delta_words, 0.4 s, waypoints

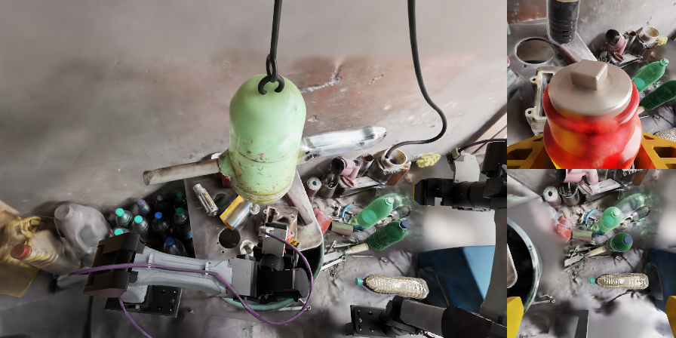R 482 633 328, 3 89 46, 100 0 -7, 93. L 96 755 246, 37 50 78, 93 -25 -28, 46. Camera 947, 2 85 53, 100 -2 0

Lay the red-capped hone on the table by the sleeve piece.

R right 0 L left 48 down 36 near 25 tipnear 15 ccw 3 tipleft 4 close 46
